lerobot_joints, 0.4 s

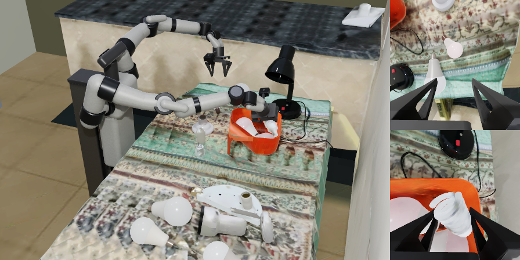R joints -68 -23 -17 -37 -33 21 -70, 628 181 112, 22 54 -81, 96 3 28, 63. L joints -98 85 -96 -66 29 -47 -79, 311 462 139, 14 -33 -93, -96 19 -21, 74. Camera 888 -1449 1169, -28 77 -56, 94 34 0
{"right_j1.pos": -67.5, "right_j2.pos": -23.0, "right_j3.pos": -17.4, "right_j4.pos": -36.8, "right_j5.pos": -33.2, "right_j6.pos": 21.0, "right_j7.pos": -69.5, "right_grip.pos": 70, "left_j1.pos": -98.3, "left_j2.pos": 85.3, "left_j3.pos": -95.7, "left_j4.pos": -66.3, "left_j5.pos": 28.8, "left_j6.pos": -46.7, "left_j7.pos": -79.2, "left_grip.pos": 82}

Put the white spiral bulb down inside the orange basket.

{"right_j1.pos": -67.1, "right_j2.pos": -22.3, "right_j3.pos": -19.4, "right_j4.pos": -37.0, "right_j5.pos": -31.2, "right_j6.pos": 20.5, "right_j7.pos": -68.3, "right_grip.pos": 63, "left_j1.pos": -98.3, "left_j2.pos": 85.3, "left_j3.pos": -95.7, "left_j4.pos": -66.3, "left_j5.pos": 28.8, "left_j6.pos": -46.7, "left_j7.pos": -79.2, "left_grip.pos": 83}
